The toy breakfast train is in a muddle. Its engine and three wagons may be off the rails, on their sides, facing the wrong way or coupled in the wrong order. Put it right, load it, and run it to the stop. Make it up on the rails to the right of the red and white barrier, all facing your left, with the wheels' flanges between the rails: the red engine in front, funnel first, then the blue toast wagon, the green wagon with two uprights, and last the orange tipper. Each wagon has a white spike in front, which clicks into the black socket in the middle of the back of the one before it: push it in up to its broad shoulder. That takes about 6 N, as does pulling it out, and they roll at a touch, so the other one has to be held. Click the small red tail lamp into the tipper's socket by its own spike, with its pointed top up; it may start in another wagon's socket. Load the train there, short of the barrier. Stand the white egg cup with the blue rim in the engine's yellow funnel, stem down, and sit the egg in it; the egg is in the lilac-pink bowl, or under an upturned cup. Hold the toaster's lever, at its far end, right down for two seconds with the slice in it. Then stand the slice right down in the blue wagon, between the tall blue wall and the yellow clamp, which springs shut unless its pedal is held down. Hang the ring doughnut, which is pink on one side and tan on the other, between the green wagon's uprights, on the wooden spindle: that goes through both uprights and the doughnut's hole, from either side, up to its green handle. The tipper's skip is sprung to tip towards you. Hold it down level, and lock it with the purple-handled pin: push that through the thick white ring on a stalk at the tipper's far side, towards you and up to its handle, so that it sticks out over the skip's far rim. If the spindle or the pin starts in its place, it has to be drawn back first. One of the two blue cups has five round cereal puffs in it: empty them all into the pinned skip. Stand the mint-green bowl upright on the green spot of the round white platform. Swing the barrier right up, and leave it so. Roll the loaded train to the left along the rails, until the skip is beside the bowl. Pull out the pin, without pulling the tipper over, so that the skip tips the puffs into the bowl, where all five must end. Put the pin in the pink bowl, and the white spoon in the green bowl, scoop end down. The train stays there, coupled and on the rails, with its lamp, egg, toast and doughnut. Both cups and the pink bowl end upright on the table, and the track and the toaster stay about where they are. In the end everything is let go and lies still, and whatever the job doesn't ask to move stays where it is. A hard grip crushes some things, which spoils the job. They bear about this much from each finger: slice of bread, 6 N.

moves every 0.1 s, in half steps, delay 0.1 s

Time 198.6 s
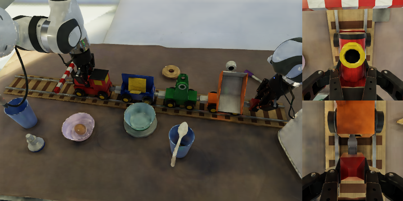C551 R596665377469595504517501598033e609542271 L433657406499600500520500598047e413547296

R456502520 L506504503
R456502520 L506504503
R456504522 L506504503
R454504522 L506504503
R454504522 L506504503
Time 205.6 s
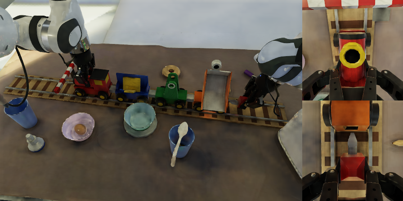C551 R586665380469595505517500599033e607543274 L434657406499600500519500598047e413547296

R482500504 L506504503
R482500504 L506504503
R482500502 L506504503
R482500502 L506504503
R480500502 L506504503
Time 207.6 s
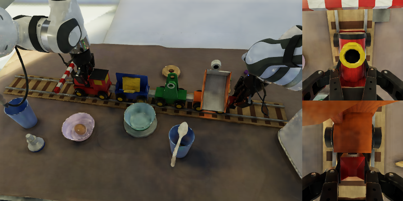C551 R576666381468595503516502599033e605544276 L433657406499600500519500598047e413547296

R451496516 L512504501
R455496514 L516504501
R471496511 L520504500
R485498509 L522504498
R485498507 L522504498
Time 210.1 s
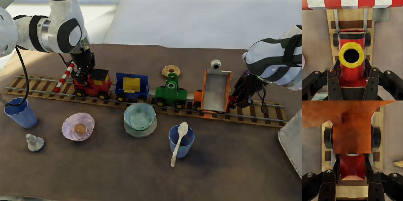C551 R577665382467594504516502599045e605544276 L434657406499600500520500598061e413547297

R510498495 L502504498500500500521
R510498495 L499504494500500500508
R508498495 L497502494
R508498495 L497500494
R508498495 L497500494
R508498495 L497500494
R508498495 L497502492
R508498495 L497502492
R508498495 L497502492
R508480495500500498500 L495486492
R508464495500500500500 L491472491
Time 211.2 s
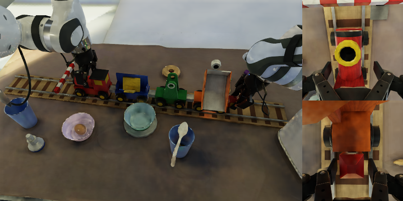C551 R577665382468595504517502599052e606544276 L435658407499600500520500598087e413548297

R515438493 L491448491
R521420490 L489426489
R529422467492514499500 L503406490498498498500
R535432443488530495500 L517394492498496496500
R538458424481550490500 L557402505497494488500
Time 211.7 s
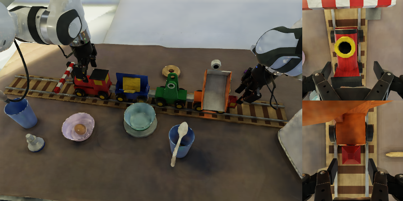C551 R581655381467594504520502598052e605542271 L436649409500600501520498598087e413547296

R536478411477564486500 L596418518496492482500
R533492443475572484500 L625442531494488478500
R531498481477576484500 L642460544494488476500
R525500538479580484500 L649484555492488477500
R521504579479580486500 L650500563492488477500
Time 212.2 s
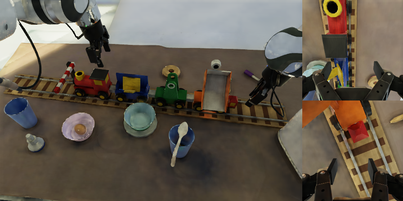C551 R588651373477597503558511581052e604539262 L456634413515599502516496599087e415549298

R512508611481580486500 L650508567492486477500
R503518632481580488500 L649510569492486475500
R496530643481580488500 L646524566492486475500
R494536645483580487500 L642536564492488473500
R492536639485578487500 L630562561490488475500
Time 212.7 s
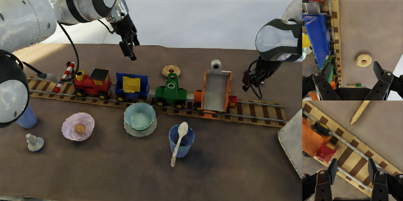C551 R592650390489599503591509540052e605544275 L486637424532595501510496599087e423562312

R493532633489574487500 L620580560492488475500
R494526619491566487500 L603588557494488476500
R493522607493558489500 L591586552496488478500
R493518587495548488500 L572572542497488484500
R494516573495538490500 L557558531497490488500
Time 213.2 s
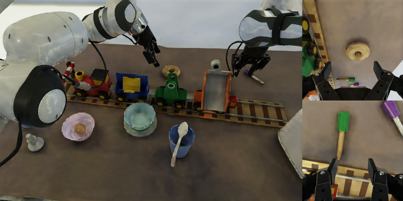C551 R591654410496600501600504497052e604556293 L508654432546589498505499600087e430580323

R494512551497526492500 L544544522499492494500
R493510533497514494500 L538538517500492496500
R494508519497508494500 L531534513500494498500
R495508510498506496500 L529534512500494498500
R493508509498504496500 L519522512500494498500
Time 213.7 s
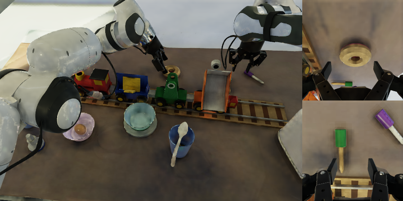C551 R592655417498600500599502485052e603562299 L516665434549587498504500600087e434591327

R493508507498504496500 L511508513500494498500
R493510507498504496500 L503498512500494498500
R493510507498504496500 L499490512500494498500
R493510507498504496500 L499490510498494498500
R493510507 L499490508498494498500
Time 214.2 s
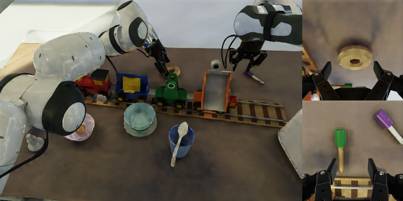C551 R592655417498600500599502485052e602562300 L518668434549587498504499600087e435594328

R491510507 L497494506498494498500
R493510509 L497494506498494498500
R495508508 L496494504498494498500
R499504506 L496494504498494498500
R500502504 L496494504498494498500
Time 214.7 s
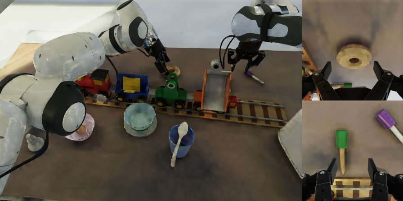C551 R591656418499600499599501484052e602563300 L518667435549587499504499600087e435594328

L497494506498494498500
L497494506498494498500
L496494504
L496494504
R498502502 L496494504
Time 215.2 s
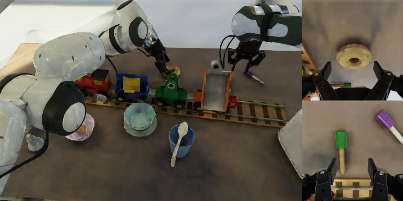C551 R591655418499600499599501483052e602563301 L518667435550587499503500600087e435594328

R498502502 L496496504
L496496504
L496496504
L496496504
L496496504
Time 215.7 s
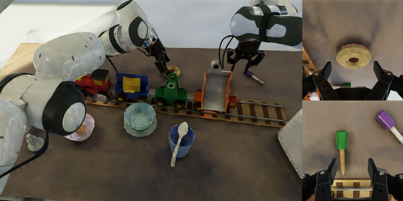C551 R591656418500600499599500483052e601564301 L518667435550587499502500600087e435594328

L496496504
L496496502
L496496504
L496496502
L496496502
R491510511 L500500502
R484520523 L502506502
R473538538 L506510501
R468556551 L508514503
R476566542 L510516503
R485570531 L510516505
R496548520 L508512505
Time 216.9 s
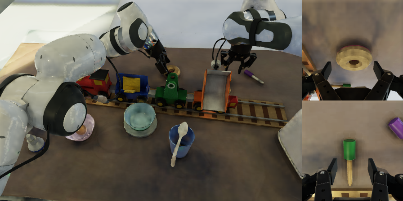C551 R586663423500600498599500483052e600570306 L519669435550587499502500600087e435595328

R499536516 L508510505
R501528516 L510510505
R499518514506500499500 L510508505
R499522512506500499500 L510508505
R499524510 L510510505
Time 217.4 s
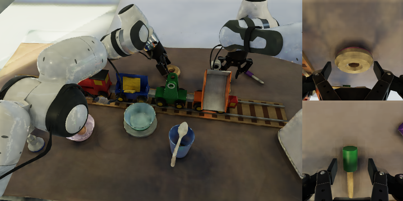C551 R586671424500600497599499483052e599575309 L520671435550586498502501600087e436597329

R499524508 L510510505
R499520508 L510508505
R499514506 L510510505
R499508506 L512512503
R499504506 L512514503
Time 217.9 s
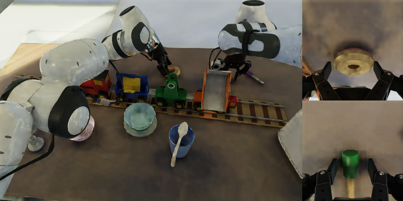C551 R586674424500600497599499483052e599576310 L521673435550586498502501600087e436599329

R501502506 L512516503
R501502506 L510512505
R501502506 L508506505
R500504502 L506502505
L505500506
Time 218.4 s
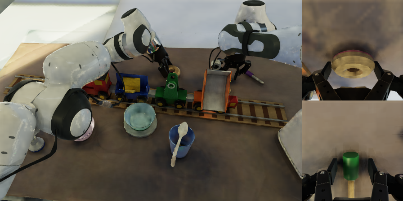C551 R586674425500600499599500483052e599576310 L522675435551586498502501600087e437601329

L504500504
L504500502
hold
R500498496
R500496496
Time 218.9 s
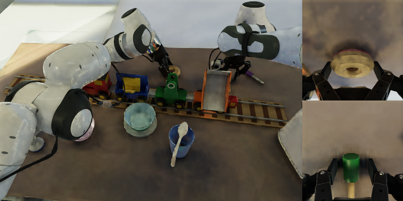C551 R586675425500600499599500483052e599576310 L522675435551586499502500600087e437602329

R500496496
R500494498
R500494498
R500494498 L498504504
R500494498 L496504504
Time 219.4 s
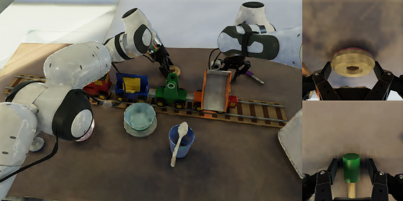C551 R586675425500600499599500483052e599576310 L523674435551586499502501600087e437602329

R502494498 L496504502
R502494498 L496502502
R502496498 L496500502
R502496496 L496500502
R500496496 L496500500
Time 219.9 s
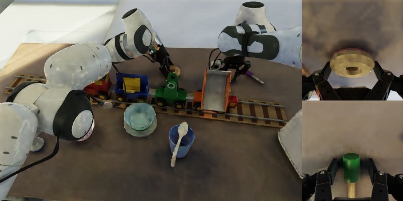C551 R586675425500600500599500483052e599576310 L523675435551586499501500600087e437603329

R500496496 L494502501
R500496496 L494502501
R502496496 L494502501
R502496498 L494502501
R502496496 L494502501
R502496496 L496502500
R502496496500500500460 L496502500500500504460
R502498496500500500460 L496502500500500504460
R502498496500500500460 L496502500500500504460
R502498496500500500465 L494502499500500504460
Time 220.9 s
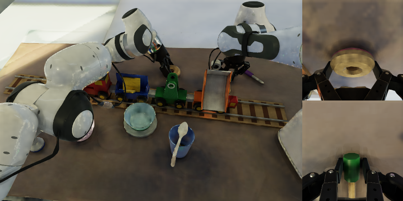C551 R586675425500600500599500483029e599576310 L523674436551586499501500600083e437603329

R502498496500500500476 L494502499500500504460
R502498496500500500476 L494502499500502504460
R502498496500500500476 L494502499
L494502499
L494502499
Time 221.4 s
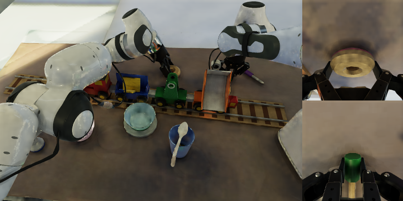C551 R586675425500600500599500483024e599576310 L524675436551586499501500600083e437603329

L494502499
L494502499
L494502499
L494502499
L494502497
L494502497
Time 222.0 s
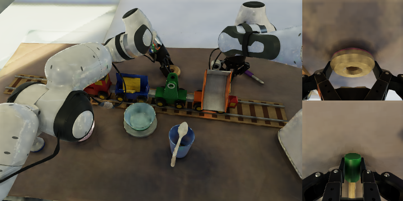C551 R586674425500600500599500483024e599575310 L524675436551586500501500600083e437603329

L494502497
L494502497
L494502497
L494502497
L494502497
L494502497
L496502498
L496502498
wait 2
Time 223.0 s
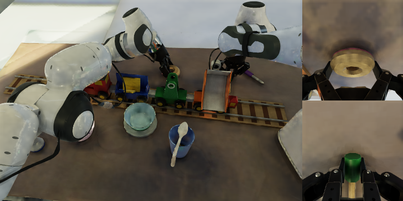C551 R586674425500600500599500483024e599575309 L523674436550587499502500600083e437603329

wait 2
R500480502 L498482498
R500460502 L498460498
R496428500500500504490 L500432498
R492402495499500506490 L500408498
R479374490497500514490 L500390496516510503490
R465356485498500522490 L498382496531520505490e495386466
R450344482499500530490 L497382492547532510490
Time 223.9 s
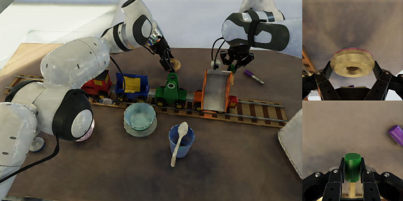C551 R586660426499600502598501483024e600570306 L523663437549587502503496600083e437600328

R446340481499498534490 L495386486558542515490
R444338481501496536490 L488392481562546521490
R442338483501494538490 L484396475562548525490
R420352485501494540490 L480398474563550529490
R399366489502494542490 L480400474561550533490
